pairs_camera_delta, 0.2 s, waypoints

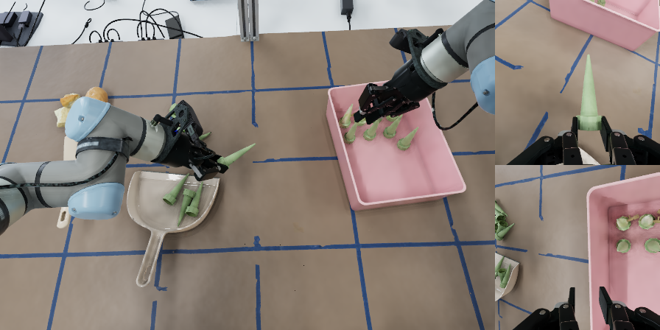R 259 -106 704, -41 39 82, 91 11 40, 32. L -64 -2 740, 66 24 72, 39 70 -59, 30. Camera 797, -5 -41 -91

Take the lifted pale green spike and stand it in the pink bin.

R: position x=-111 y=+5 z=-28 rotation rx=-1.4 ry=-16.6 rz=+9.3 | L: position x=+67 y=-58 z=-5 rotation rx=+15.8 ry=+18.0 rz=+12.1 grip=-30
